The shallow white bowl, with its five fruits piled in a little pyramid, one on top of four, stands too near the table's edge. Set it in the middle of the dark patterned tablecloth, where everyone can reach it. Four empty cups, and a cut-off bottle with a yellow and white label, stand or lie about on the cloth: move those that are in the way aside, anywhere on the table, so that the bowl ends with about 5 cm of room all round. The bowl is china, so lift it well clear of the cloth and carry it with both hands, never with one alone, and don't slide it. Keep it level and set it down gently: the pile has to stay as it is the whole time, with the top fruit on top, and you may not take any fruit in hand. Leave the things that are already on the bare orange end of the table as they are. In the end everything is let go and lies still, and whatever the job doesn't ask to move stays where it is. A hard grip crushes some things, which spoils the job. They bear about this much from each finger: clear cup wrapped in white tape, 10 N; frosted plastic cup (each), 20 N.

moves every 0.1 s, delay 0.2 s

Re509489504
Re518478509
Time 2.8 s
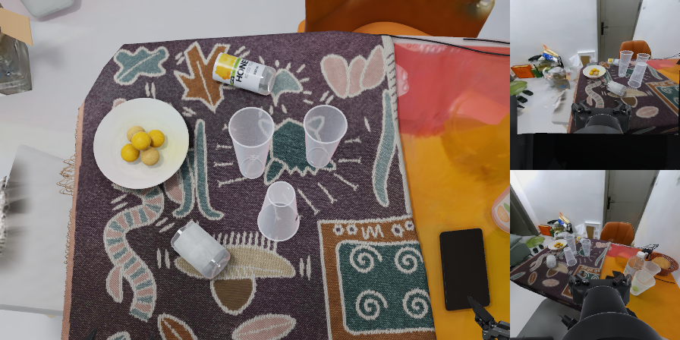C566 R584722304471561574593500536090e613651159 L447755294504557582600502494089e439683149

R499502498e522472512
R499502498e522471514
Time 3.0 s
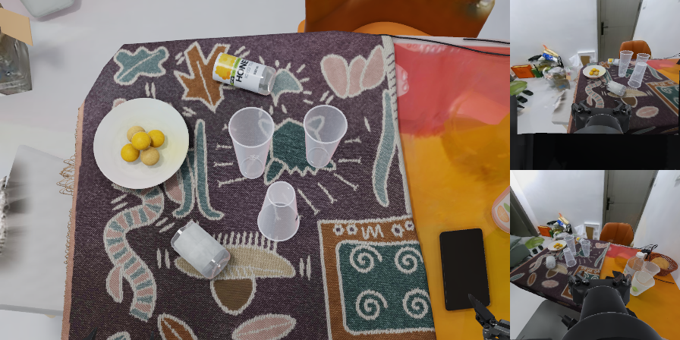C566 R585722305472560575594500535090e616647160 L447755294504557582600502494089e439683149

R499502498e521471516
R498503497e520472517
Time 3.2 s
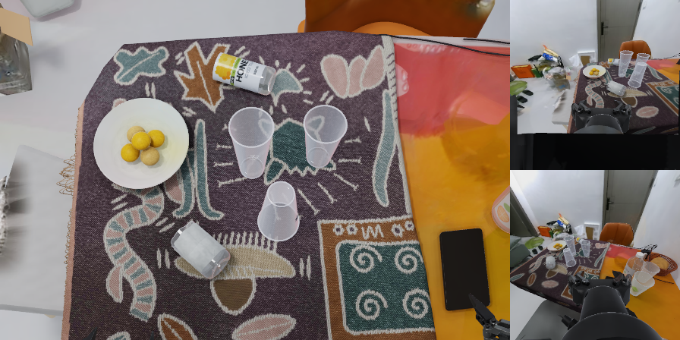C566 R585722305472560575594500535090e619643162 L447755294504557582600502494089e439683149

R498503497e519472519
R498502498e518472520
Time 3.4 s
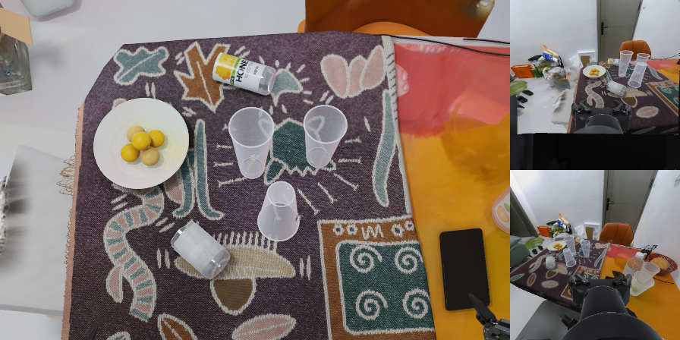C566 R585722305472560575594500535090e623638165 L447755294504557582600502494089e439683149

R498502498e518473522
R498502497e516473523
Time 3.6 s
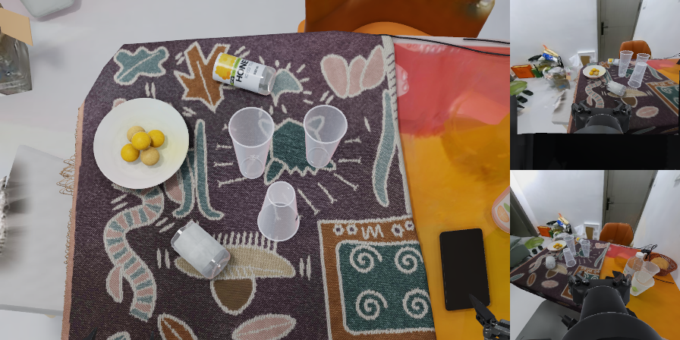C566 R585722305472560575594500535090e627631170 L447755294504557582600502494089e439683149

R498503497e515474524
R498503497e514475525
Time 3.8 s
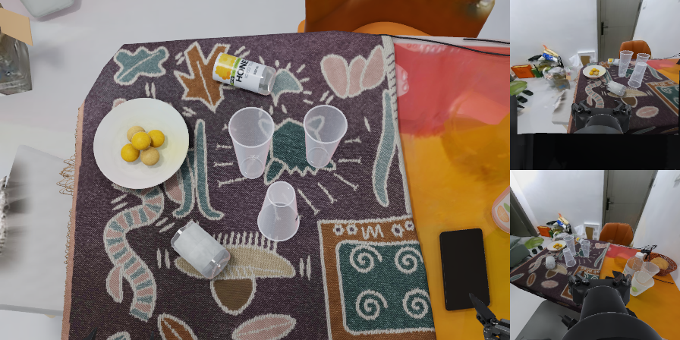C566 R585722305472560575594500535090e630627173 L447755294504557582600502494089e439683149

R498503498e513475527
R498503497e511478525
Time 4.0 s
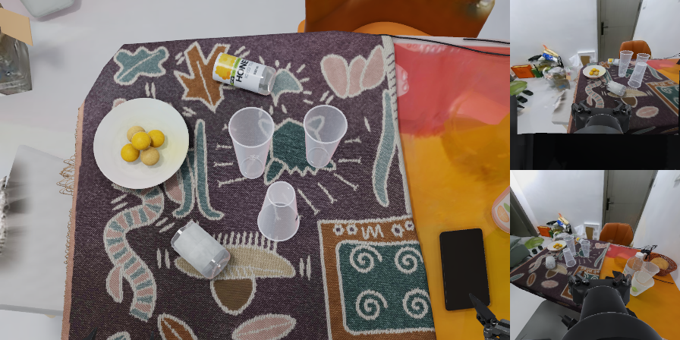C566 R585721305472560575594500535090e633622177 L447755294504557582600502494089e439683149

R498503497
R499503498
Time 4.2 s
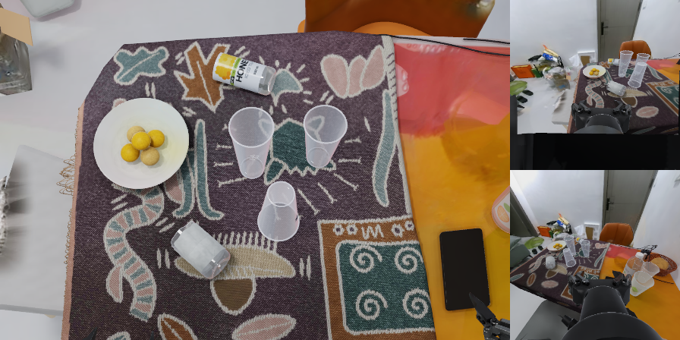C566 R585722305472560575593500536090e636617183 L447755294504557582600502494089e439683149

R500500500
hold
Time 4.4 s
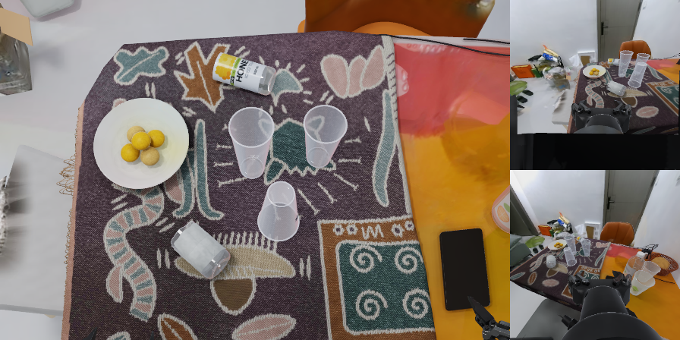C566 R584722304471561574593500536090e636615185 L447755294504557582600502494089e439683149

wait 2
R493505509 L503499505498497498494
R486509518 L506498510495495495494
R472514533499498500500 L513492520493491491500e507525521
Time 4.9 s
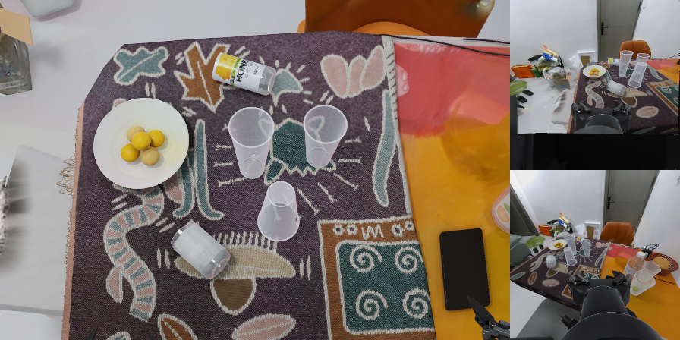C566 R584723305472561574593500536090e637616186 L447755294503558581600502495089e440684150

R464518544499497500500 L515490525491488490500e513534530
R456518552500495500500 L521490530491487489500
